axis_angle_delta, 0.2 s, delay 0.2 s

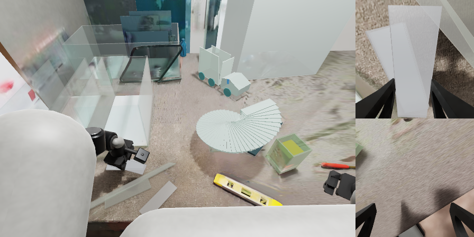R 270 -439 98, 35 -23 -91, -54 -84 0, 89. L 420 272 43, 1 0 -100, -96 27 -1, 42. Base. Camera 65 58 650, 70 1 -71, -1 -100 -2

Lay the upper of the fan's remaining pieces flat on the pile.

right position: 0.0 0.0 0.0
left position: 1.0 1.4 -0.5; rotation: 0.02 0.02 1.00 11.0; gripper: 2.8
base: 0.0 0.0 0.0
